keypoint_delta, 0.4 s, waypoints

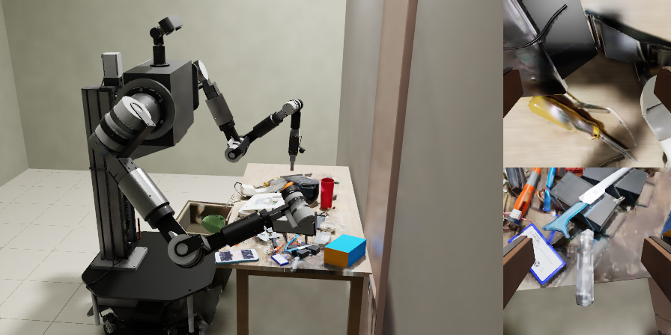R 151 809 1506, 13 82 56, 98 0 -21, 62. L 193 801 2228, -4 100 -1, -11 -2 -99, 74. Camera 913, 0 34 94, 100 0 0

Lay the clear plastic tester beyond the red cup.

R498522498509501498492501500
